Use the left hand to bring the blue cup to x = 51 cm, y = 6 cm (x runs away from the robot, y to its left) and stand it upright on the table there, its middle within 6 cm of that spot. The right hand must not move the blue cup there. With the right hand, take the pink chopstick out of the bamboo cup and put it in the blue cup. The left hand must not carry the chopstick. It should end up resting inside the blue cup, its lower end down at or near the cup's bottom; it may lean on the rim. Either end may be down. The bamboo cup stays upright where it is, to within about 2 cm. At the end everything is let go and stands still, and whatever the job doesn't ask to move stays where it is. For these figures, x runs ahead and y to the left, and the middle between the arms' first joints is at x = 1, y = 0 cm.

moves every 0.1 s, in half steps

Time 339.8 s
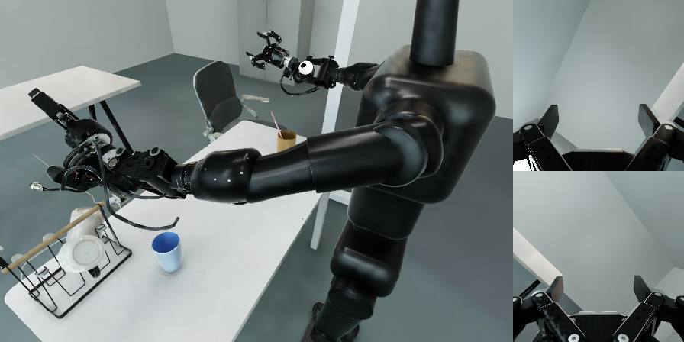C538 R485570558417472548551427545089e587583488 L376562394422467553499416446088e484573338

R504506494496500498500 L510510496502500496500
R510512488492500498500 L518522491504500492500
R517522479486500496495 L531540479506498486500
R523532475480500495495 L539552473509496480500
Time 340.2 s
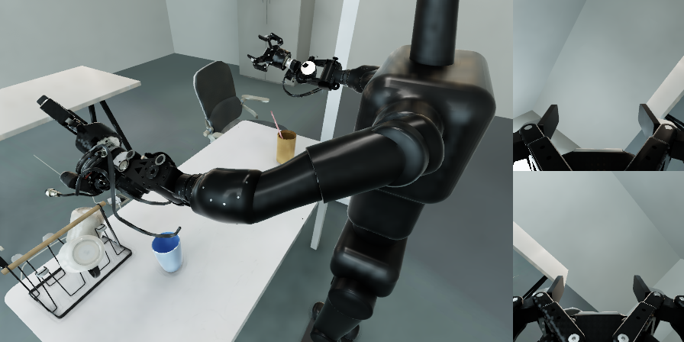C538 R487573555417478551549430551086e593586488 L380567392419471551493418443088e485576328

R521526473484500496500 L537550477507500482500
R523526473484500496495 L537552475507500482500
R525530471480500495495 L541554473509498480500
R525532471480500495500 L543558475507498480500
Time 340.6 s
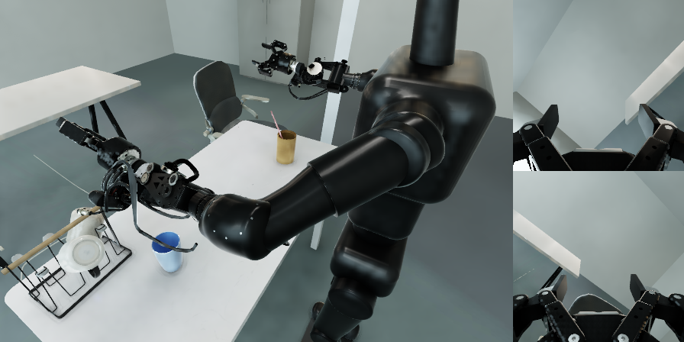C538 R492579550416488553548436561081e602589488 L389577388415479549483424437088e489579316

R525532469480498495495 L543556475507498478500
R525532469478500495500 L545556475509498478500e533530457
R525530471480500495500 L545554477509498480500e535534463
R523530469480500495495 L545568477509498476500
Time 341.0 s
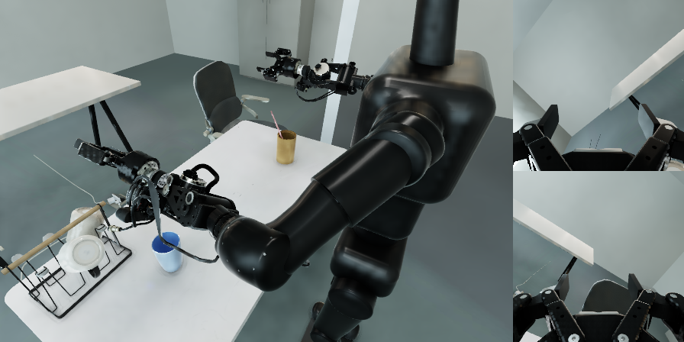C538 R497586543416500554545445570076e610591486 L398587384412489546473433431088e495584308

R525532471478500495500 L547564477509498476500
R525530471480500495500 L545556477507498478500
R525532471480500495495 L545556477509498478500e539528471
R525532469478500495495 L545556475509498478500e543532473
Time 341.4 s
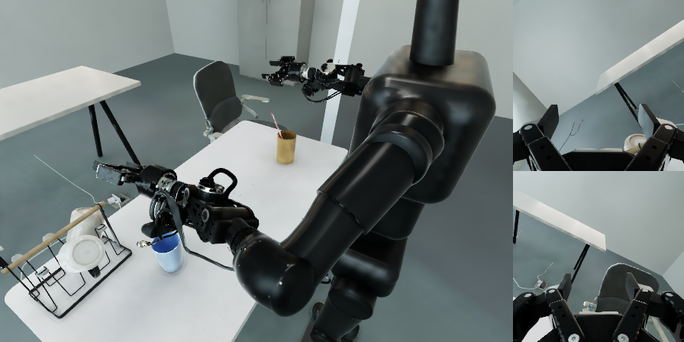C538 R502593537416512553543456579070e616592485 L406596379410499544464443426088e501587302

R525530471478500495500 L547566479509498476500
R525528471478500495495 L547564481509498476500
R525530471478502495500 L549558479511498476500
R525530471480502495500 L547556477509498476500e547524479
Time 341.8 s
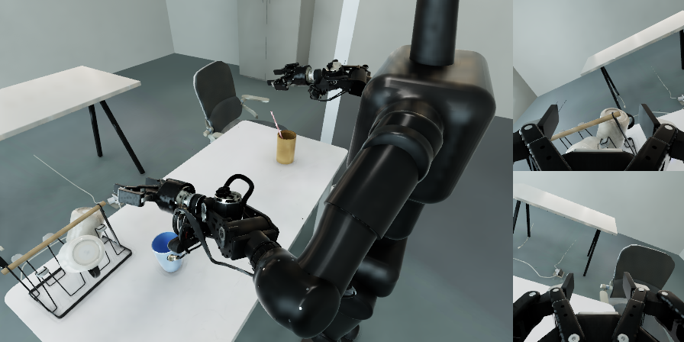C538 R507599531417525551542468585065e620593483 L416608375410511543457456421088e508591297

R523532469478500495495 L545556477509498478500e551528481
R525532467478500495500 L551564479511498476500
R523530469478500495500e526484501 L549562479509498476500
R523532469478500495495e528478505 L547556479509498478500
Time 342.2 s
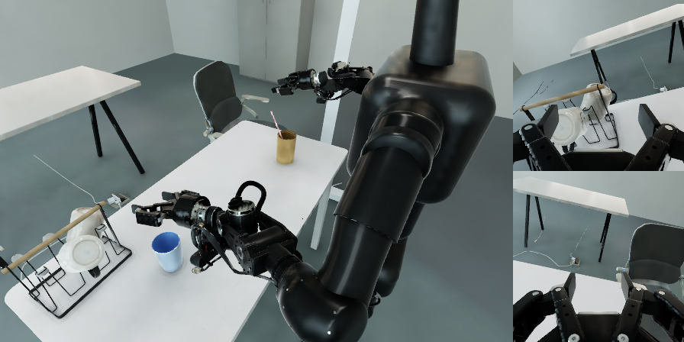C538 R512605525418536545541482589060e625593481 L425619371413522543452469418088e517594293

R527530473482500495500 L547556477509498478500e552518485
R525530471480500495500 L545556477509498478500e554518486
R525532471480500495495 L551560479511498476500
R525532471480500495500e526470507 L551558479511498478500
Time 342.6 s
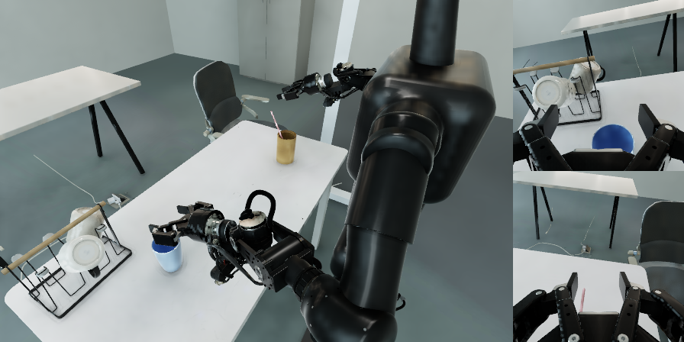C538 R517612518420545539541494591055e629591480 L434629367416531544449484416088e525596290

R525534471478502495500e526462513 L547554477509498480500
R525534477484502492500 L543560479507498480500
R521540475484500494500 L541564481507498480500e538508495
R517540478484500494500e516478506 L536560483507498482500e536510499
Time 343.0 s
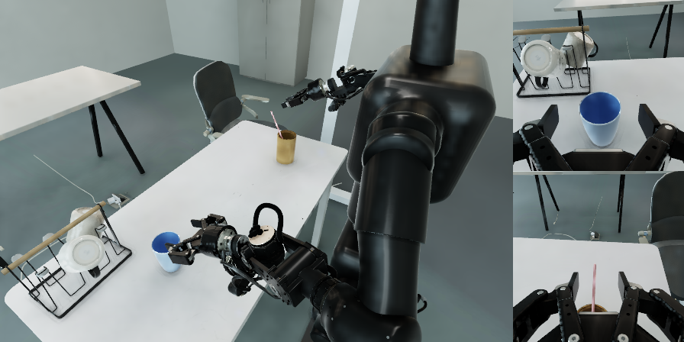C538 R521619513422553532541505591053e633587481 L442641363421540546448496415088e532596288

R510538486490500498495e508478510 L524556487504498488500
R506536500498500498495 L510550494
R502536500 L506544498
R500530498 L502532500502500498500
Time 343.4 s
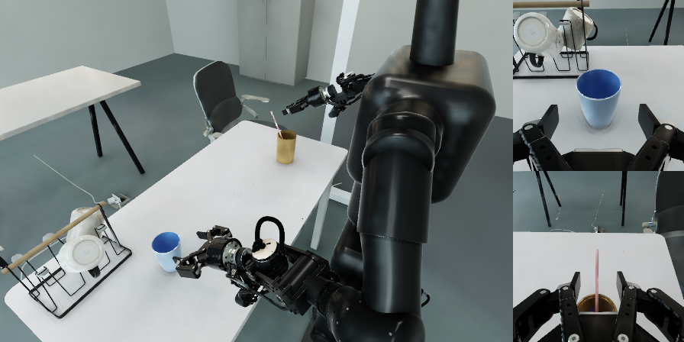C538 R522626512422555531541508591049e634586482 L445650362422542546449499414088e534599289

R498524498496500498500e496494506 L502526500
R500516498e496490508 L502518500
R500510504 L502516502
R500512504 L500514504
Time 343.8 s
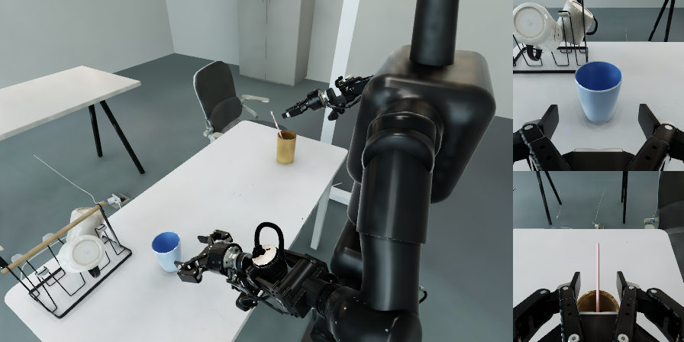C538 R522630512423556530541509591049e633585482 L445654361422542546449499414088e534600290

R498514502 L500514504
R496514500 L498514502
R496516500 L500516502
R498510500 L500510502
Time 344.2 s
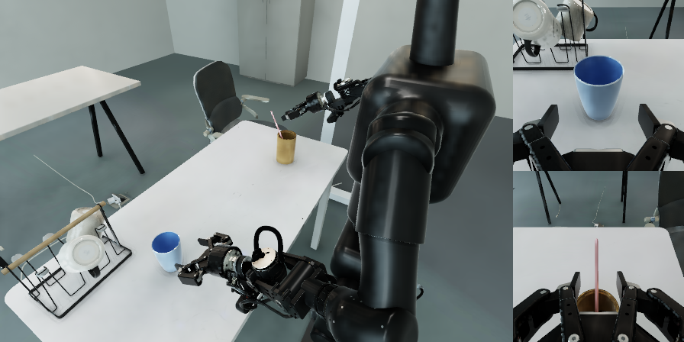C538 R521632512423556530542509591049e632587482 L445657361422542546449499414088e534601292

hold
hold
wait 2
R490506502 L486508510
R482512507 L471516519502498498500
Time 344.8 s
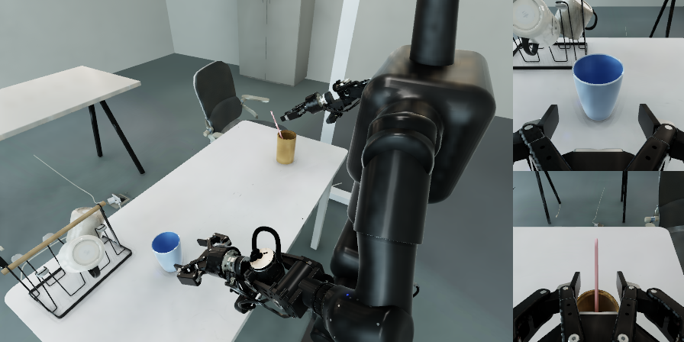C538 R520633512423556530542509591049e631588482 L443658362422543546449500414088e533602294

R470520511 L455520529
R462526513 L445526536
R466520511 L451522531
R468518509500500502487 L453518531
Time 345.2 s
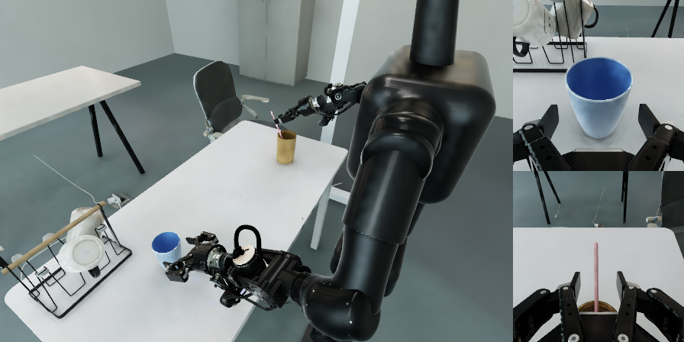C538 R514638515423556530542508591047e624591482 L433664368422543546450500414088e526607302

R468520511500500502487 L449522533
R474516507498500500487 L459516527
R482508507500500500493 L473508521
R492504502500500500465 L488504510500500500460
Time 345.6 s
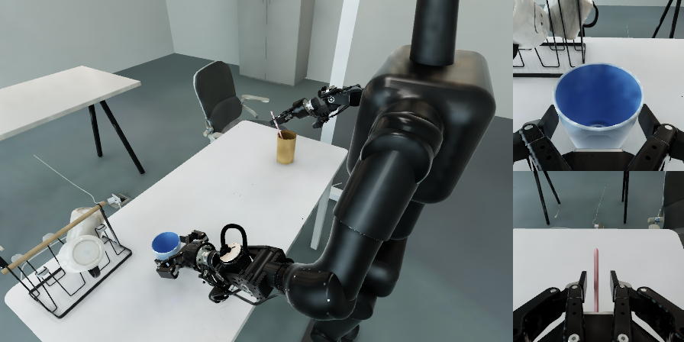C538 R509641517423556530541509591026e620594482 L426667372422543546450501414082e521609309

R498502500500500500468 L496500504500500500460
R500500500500500500482 L500500500500500500460
L500500500500500500460
L500500500500500500460
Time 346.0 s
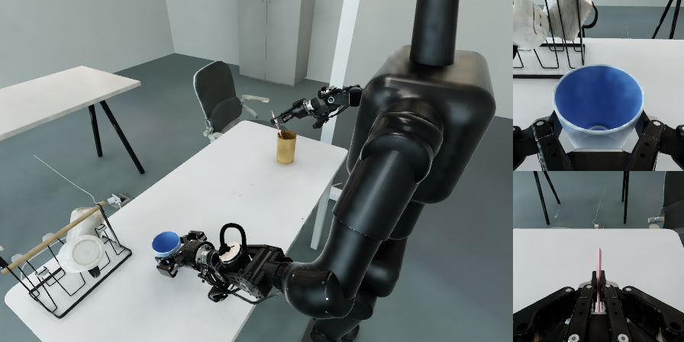C538 R509641517423556530541509591006e619594482 L426667373422543546450501414075e520609310

L500500500500500500460
R496490502 L500498500
R492478506 L500494500
R486452512 L500488500
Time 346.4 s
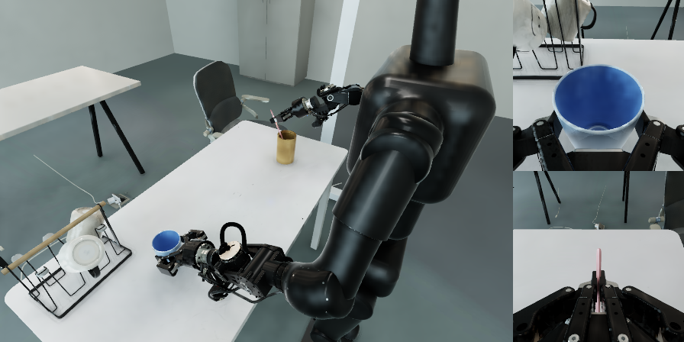C538 R508638517423556530541509591006e619593483 L426666373422543546449501414075e520609309

R484430516 L500484496
R486438512 L500486496
R488438510e497464524 L500486496
R490432508e497454528 L500484496
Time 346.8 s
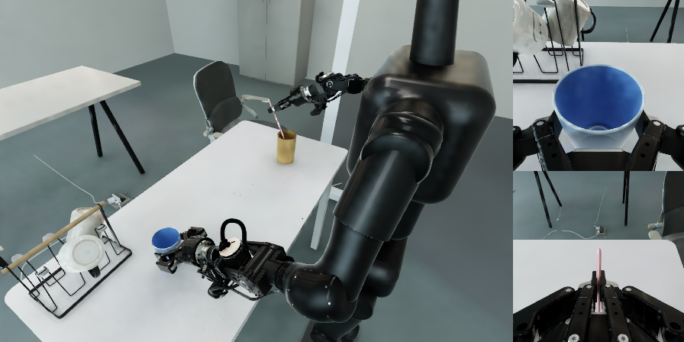C538 R506626519423556529542510590006e617588487 L426663373422543546449501414075e521608308

R490420514 L498482496
R494450508 L498488496
R496454506 L498490496
R496454504e501456520 L500492496
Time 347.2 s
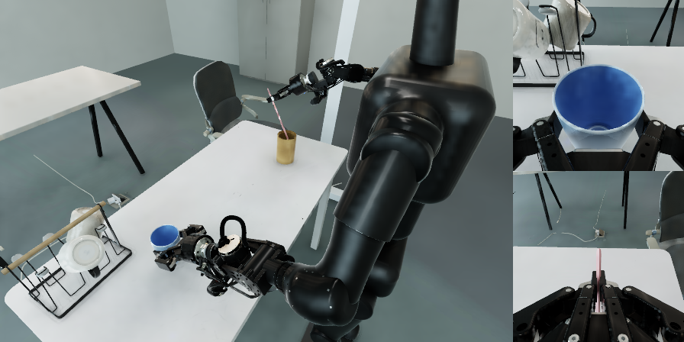C538 R504616519423556529541510591006e616583490 L426661373422543546449501414075e521607307

R494448508e499448522 L500490496
R498456512 L500492496
R498466508 L498494496
R498476502 L500496496
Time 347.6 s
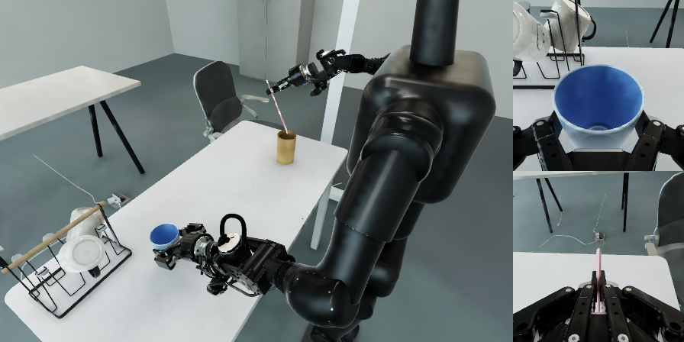C538 R504609521423556530541509591006e616576493 L426659373422543546449501414075e521607306

R498478502e502464512 L500496496
R498480502e502458512 L500496496
R502476510 L498498496
R500478506 L498498496
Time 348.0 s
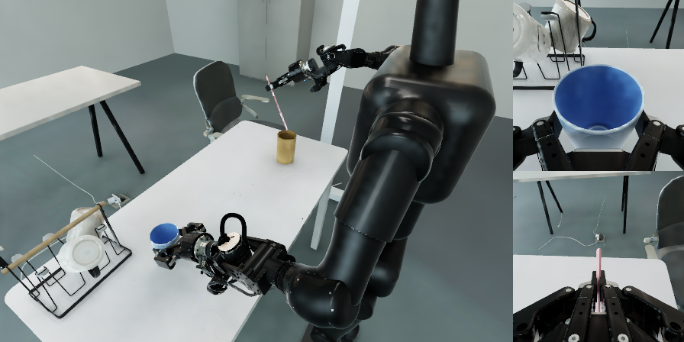C538 R503605521423556530541509591006e616571495 L426659373422543546449501414075e521607306

R500484502 L500496496
R498486502e500476506 L500496498
R500492502e502478504
R502494504
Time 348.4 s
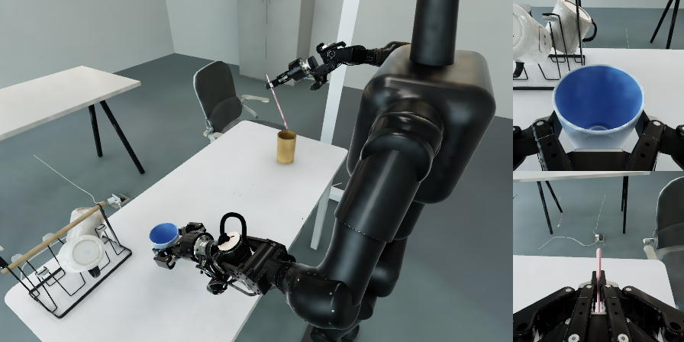C538 R503604521423556530541509591006e615568495 L426658373422543546449500414075e521607305

hold
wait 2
R492496486500498502495 L506500512500504500490
R483496474500496504495 L513500526500506500490
R471498453502492506496 L521500547500512500490
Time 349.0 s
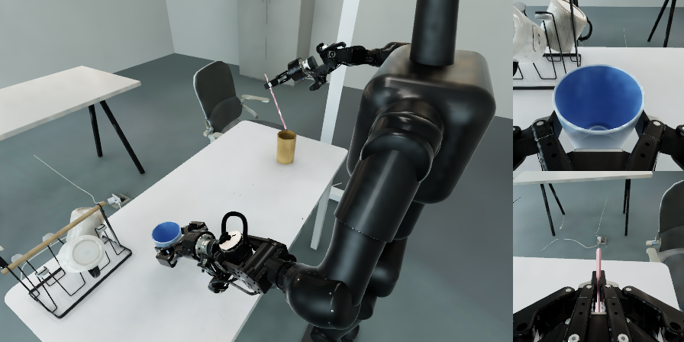C538 R501603518421554529540509591006e614569495 L428659376424543548447500415075e521607306

R464500439502488506495 L528498565500516500490
R464500439502488506495e480500503 L528496561502516500490
R464498443502490506496e476498503 L528496563502516502490
R462492439502488506496 L530498565500516502490
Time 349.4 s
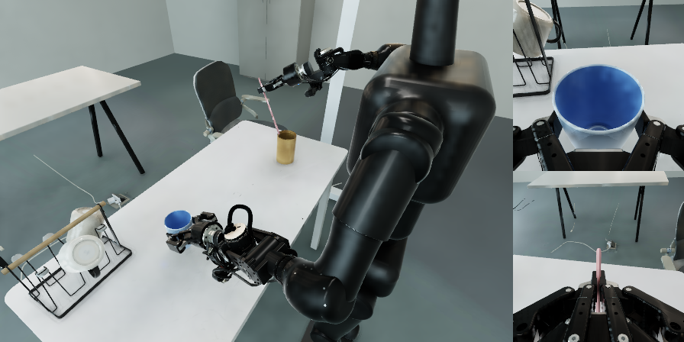C538 R494602507417550524532509594006e610570495 L434659388429543556438500422075e520608309

R460492435502488508496 L532496571502516500490
R475498459502492504495 L517496544502510500490
R475500457500492504495 L517496546500510500490
R466498447502490506495 L526500557498514500490
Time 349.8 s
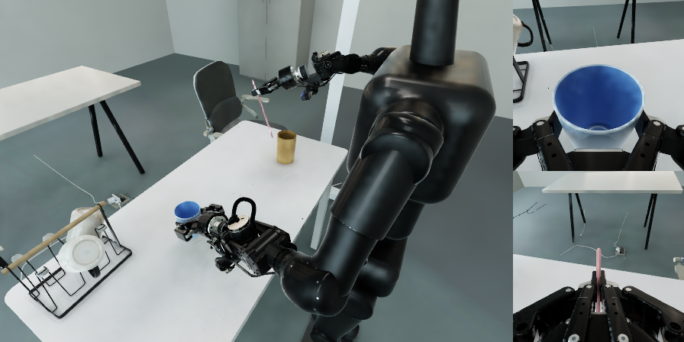C538 R488602497414546519526508596006e606573495 L439659398435544562431500427075e518609312

R460498431502486506496 L532496571502518502490
R475498457502492504496 L517496544502510502490
R475496457500492506496 L519498543500510500490
R468498447502490506496 L528500557500514500490
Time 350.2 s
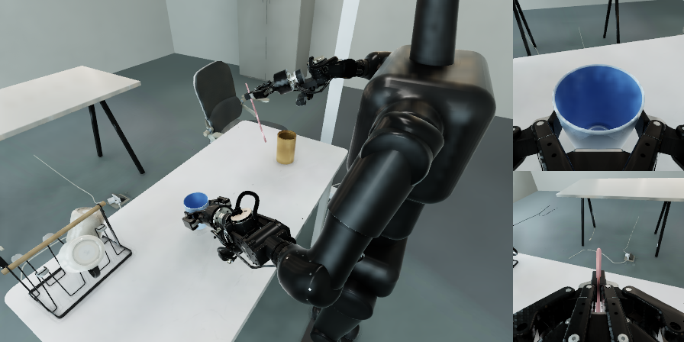C538 R482601487411543514519507598006e600576494 L444659408440543568425500434075e517609316

R462498433502488506496 L532496571502518500490
R475498459500494504496 L517496546500510502490
R475498461500492504496 L517496546500510502490
R467498451502490506496 L528500557500514500490
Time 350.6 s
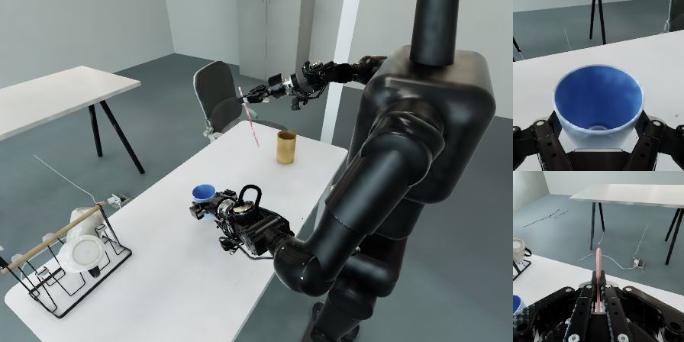C538 R476600477408539509512507599006e594579492 L449659419447543573419500441075e515610321

R460498433502488508496 L534496571502518500490
R475498457502492504496 L519494545502510500490
R477498459500492504496 L515498538500508502490
R467498449502492506496 L521506545500510502490e483494528
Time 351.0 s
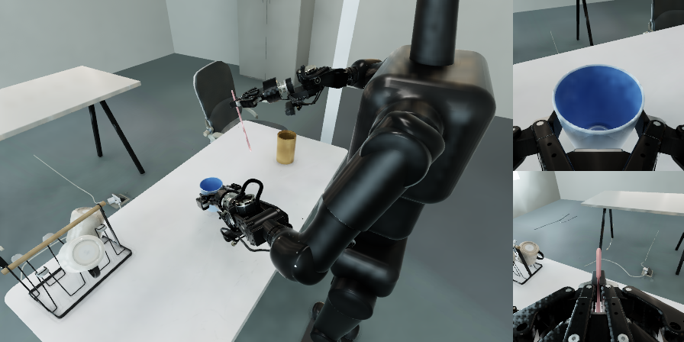C538 R470600467406535503506505600006e588581490 L454660428453543577415500447075e514610326

R460500431502488506496 L528506557502512500490e481492537
R475498457500492504496 L511500536500508502490
R477498459500492504496 L507506524
R469498449502490506496 L509516522
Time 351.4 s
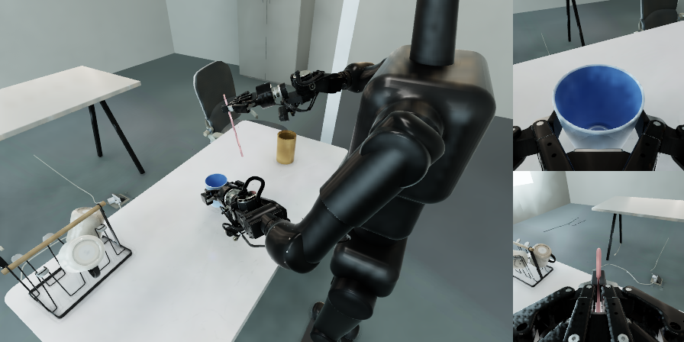C538 R464599458405532498499504600006e582583486 L456662434456543579413500451075e512609331

R462496433502488508496 L515520526500504500490
R475498459502494504496e475518477 L511510520
R475498457502492504496e475516475 L504510510
R466500447500490506496 L502512508
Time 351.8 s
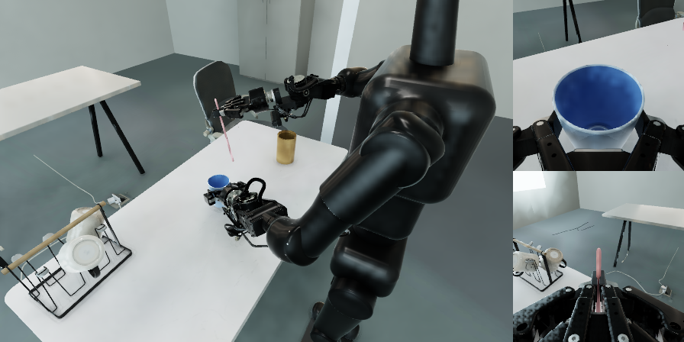C538 R458598448404528492493502600006e576585481 L458665437457543579412500452075e512610335

R462500433500488506496 L504516508e490494512
R477498459502492504496 L502506508e486492508
R479512461502494502496 L496500504
R469528453502492502496 L496504500
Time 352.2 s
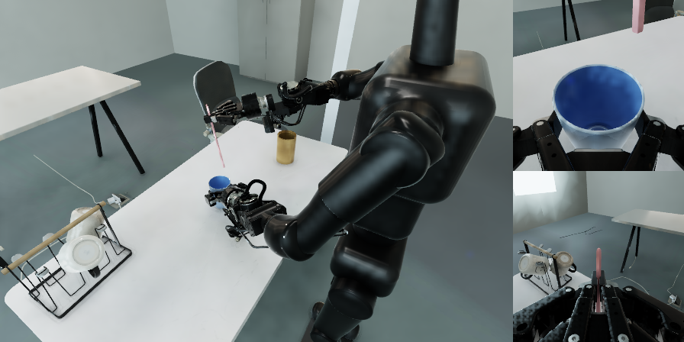C538 R452600438404525487487500599006e570586477 L458667438457543579412500452075e511609337

R477524457500492500496 L500506500
R487538480
R490560490502500496496
R494566492502498494496
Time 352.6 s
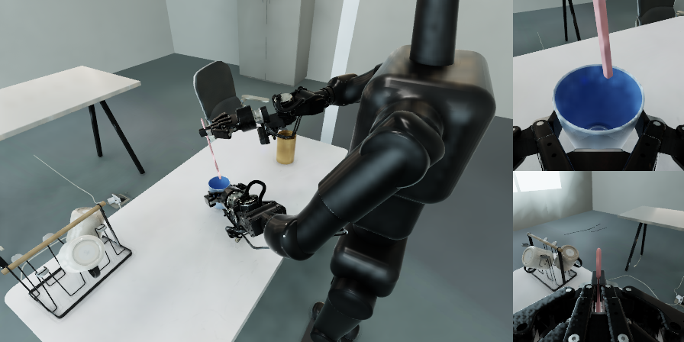C538 R449609434405526485484500599006e567588472 L458667438457542580412500452075e511609337

R494560494500498496496 Le488492500
R494570498502500494496 Le486492500
R496572496502500492496 L496500498
R496560496500500494496 L496500496
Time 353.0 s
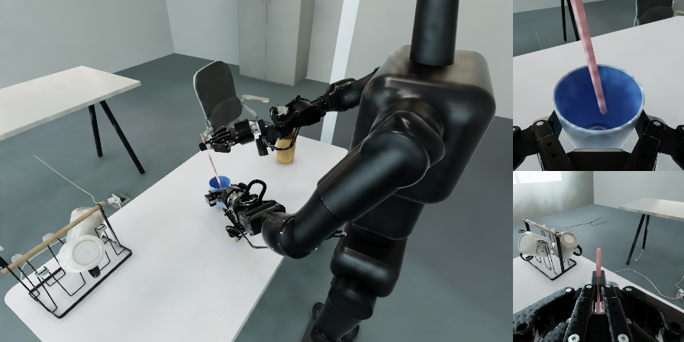C538 R448621434406530484484500599006e566591468 L458667438457543580412500453075e510608337

R496550496 L500502498
R498542496500500496496
R500534496e492498490
R500526498e492496494
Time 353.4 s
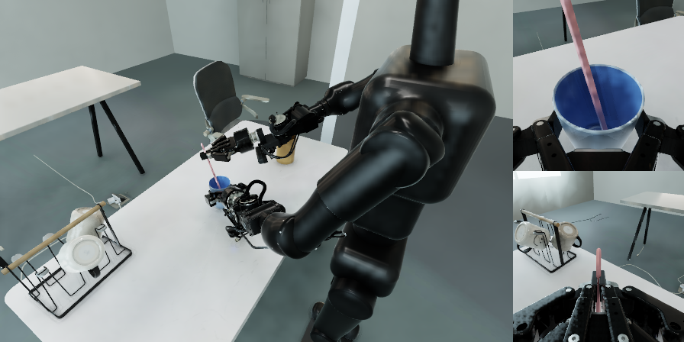C538 R448629434406531484484500599006e564592466 L458667438457542580412500453075e509608337

R498518498502500498496
R498516498 Le488492500
R498516496 Le488492500
R498516498
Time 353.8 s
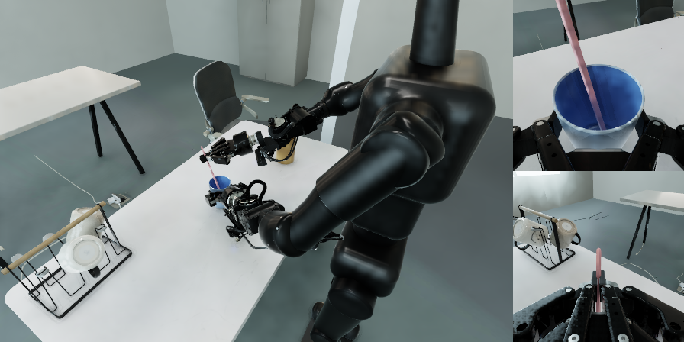C538 R447632434407532485484500599006e564592464 L458667438457542580412500453075e508607337

R500518496500500498496
R500516496
R500508496
R502504498
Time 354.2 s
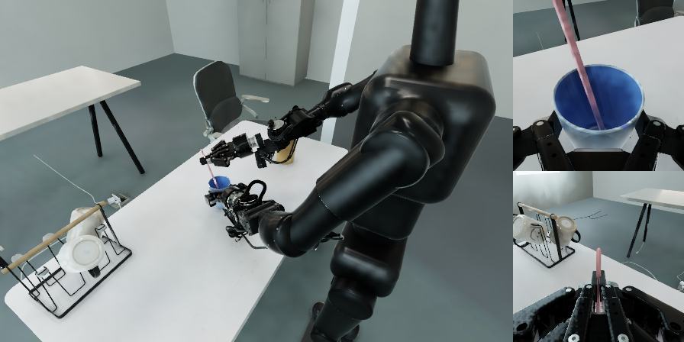C538 R447634434407533485484500599006e563593463 L458667438457542580412500452075e508607337

hold
hold
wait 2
R500500498500500498540 L500500500500500498514
R500500498500500498540 L500500500500500498513
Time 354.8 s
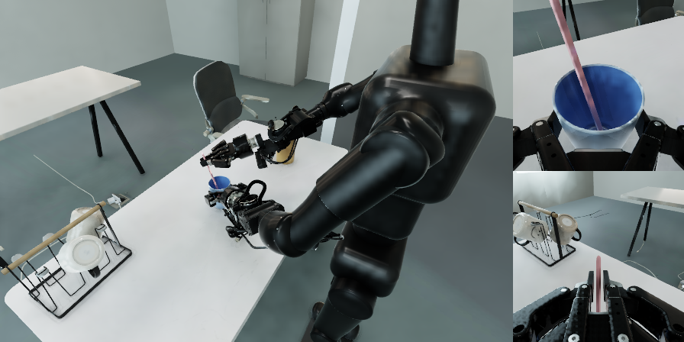C538 R447635433407533485484500599024e563593463 L458668438457543579412500452080e508607337

R498498500500500500540 L500500500500500500511
R498500502500500500527 L500494504
R500500502500500500515 L500496502
R500500500500500500506 L500496502
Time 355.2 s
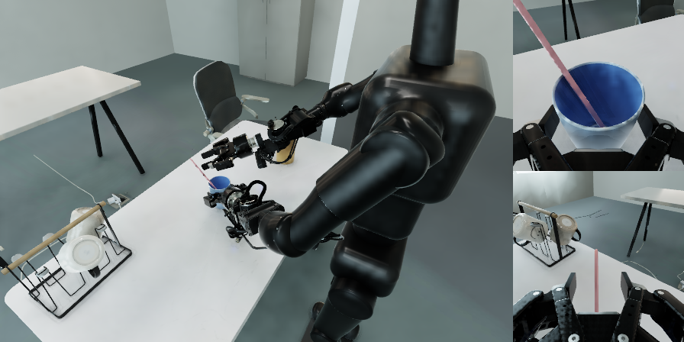C538 R447634433407533485484500599060e563593463 L458668438457543579412500452087e508607337

hold
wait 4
R510494502 L504494492
R518488503 L508488484
R532478509 L515480468
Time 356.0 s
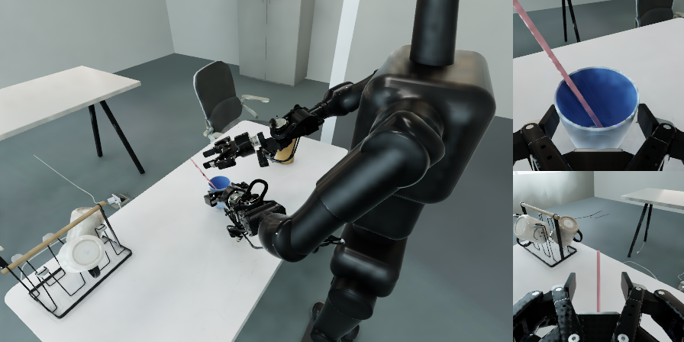C538 R450632433407533484483500599061e566593466 L459665436457542580412500452087e507607333

R544468515 L521472455
R553456525 L522462441
R557452536 L520456431
R555448546 L516454428
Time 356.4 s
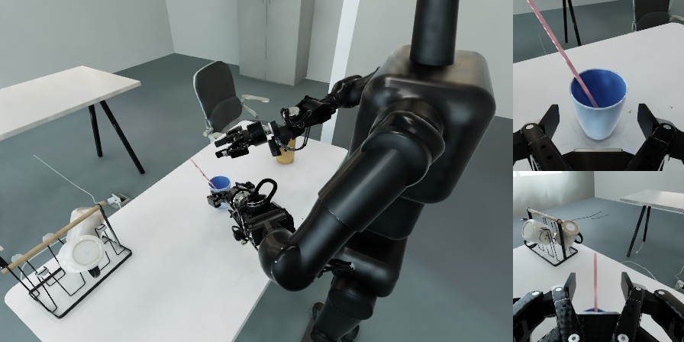C538 R460623437407533484483500599061e574590477 L464656426457542580412500453087e507604318

R553448549 L514456426
R539462539 L508468444e494466442
R527476527 L505482460e493474462
R512490516 L501490482
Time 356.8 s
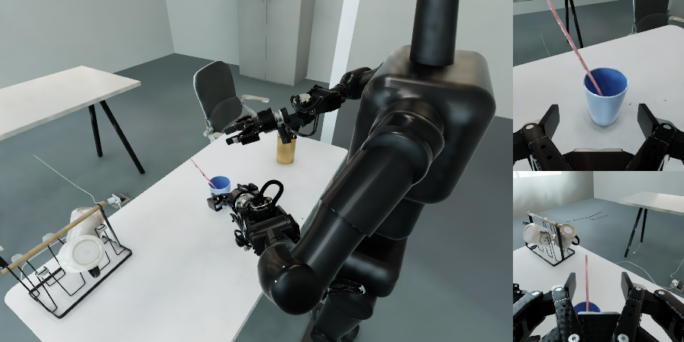C538 R467616443407533484483500599061e581587484 L466649416457543580412500453087e506599308

R504498508 L500498492
hold
hold
hold
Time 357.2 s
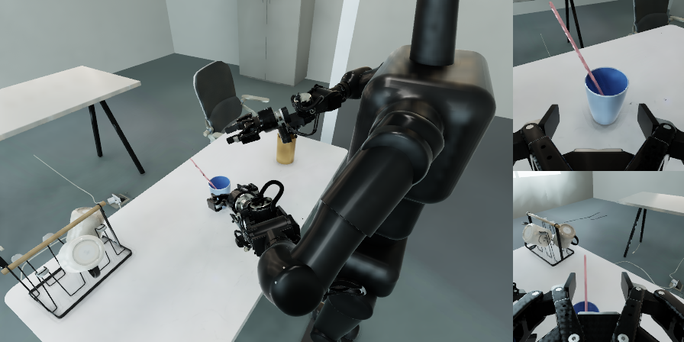C538 R467616444407533485484500599061e582586484 L466649416457543580412500452087e506598307

hold
hold
hold
hold
